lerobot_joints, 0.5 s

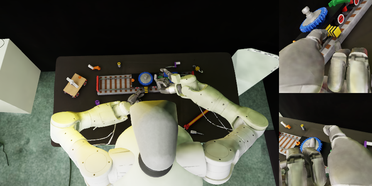R joints 55 -51 22 105 96 -38 3, 490 -73 196, 88 46 -11, 44 -70 57, 33, tips -33 -75 200, -29 -113 199, -15 -76 99, 4 -80 92, 22 -87 79. L joints 69 -43 -20 100 58 -20 12, 423 23 57, 66 -75 1, -14 -14 -98, 30, tips -35 85 195, -33 122 194, -12 79 97, 5 80 91, 24 86 80. Camera 3 52 1301, 32 -1 -95, -7 -100 -1
{"right_j1.pos": 54.9, "right_j2.pos": -51.4, "right_j3.pos": 22.2, "right_j4.pos": 105.1, "right_j5.pos": 95.9, "right_j6.pos": -38.3, "right_j7.pos": 2.7, "right_grip.pos": 34, "right_thumb_x.pos": -32.9, "right_thumb_y.pos": -75.4, "right_thumb_z.pos": 200.2, "right_index_x.pos": -28.9, "right_index_y.pos": -113.3, "right_index_z.pos": 199.5, "right_middle_x.pos": -15.4, "right_middle_y.pos": -75.6, "right_middle_z.pos": 99.5, "right_ring_x.pos": 3.7, "right_ring_y.pos": -80.2, "right_ring_z.pos": 92.2, "right_little_x.pos": 22.1, "right_little_y.pos": -87.1, "right_little_z.pos": 79.0, "left_j1.pos": 69.2, "left_j2.pos": -43.2, "left_j3.pos": -20.4, "left_j4.pos": 99.7, "left_j5.pos": 58.2, "left_j6.pos": -19.7, "left_j7.pos": 12.2, "left_grip.pos": 32, "left_thumb_x.pos": -34.9, "left_thumb_y.pos": 84.7, "left_thumb_z.pos": 194.9, "left_index_x.pos": -32.6, "left_index_y.pos": 122.2, "left_index_z.pos": 194.0, "left_middle_x.pos": -12.3, "left_middle_y.pos": 79.1, "left_middle_z.pos": 97.4, "left_ring_x.pos": 5.3, "left_ring_y.pos": 80.3, "left_ring_z.pos": 91.2, "left_little_x.pos": 24.5, "left_little_y.pos": 85.6, "left_little_z.pos": 80.4}

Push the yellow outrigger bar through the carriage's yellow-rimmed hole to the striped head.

{"right_j1.pos": 54.9, "right_j2.pos": -51.4, "right_j3.pos": 22.2, "right_j4.pos": 105.1, "right_j5.pos": 95.9, "right_j6.pos": -38.3, "right_j7.pos": 2.7, "right_grip.pos": 36, "right_thumb_x.pos": -32.7, "right_thumb_y.pos": -76.0, "right_thumb_z.pos": 200.0, "right_index_x.pos": -28.8, "right_index_y.pos": -113.0, "right_index_z.pos": 199.3, "right_middle_x.pos": -15.4, "right_middle_y.pos": -75.6, "right_middle_z.pos": 99.5, "right_ring_x.pos": 3.8, "right_ring_y.pos": -80.2, "right_ring_z.pos": 92.2, "right_little_x.pos": 22.1, "right_little_y.pos": -87.1, "right_little_z.pos": 79.0, "left_j1.pos": 69.3, "left_j2.pos": -44.1, "left_j3.pos": -20.7, "left_j4.pos": 100.1, "left_j5.pos": 57.9, "left_j6.pos": -19.2, "left_j7.pos": 11.6, "left_grip.pos": 34, "left_thumb_x.pos": -34.8, "left_thumb_y.pos": 84.9, "left_thumb_z.pos": 194.8, "left_index_x.pos": -32.5, "left_index_y.pos": 121.8, "left_index_z.pos": 193.9, "left_middle_x.pos": -12.2, "left_middle_y.pos": 79.1, "left_middle_z.pos": 97.4, "left_ring_x.pos": 5.3, "left_ring_y.pos": 80.3, "left_ring_z.pos": 91.2, "left_little_x.pos": 24.5, "left_little_y.pos": 85.6, "left_little_z.pos": 80.4}
